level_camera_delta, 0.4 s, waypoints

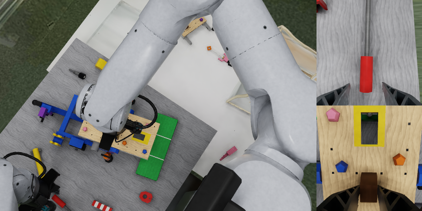R -107 984 173, 0 100 -1, -33 -1 -94, 16. L -294 1074 -5, 19 97 -14, -60 0 -80, 34. Camera 1240, 0 97 23, 100 0 0

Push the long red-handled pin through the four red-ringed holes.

R500500500500499500484 L504518498500501500499
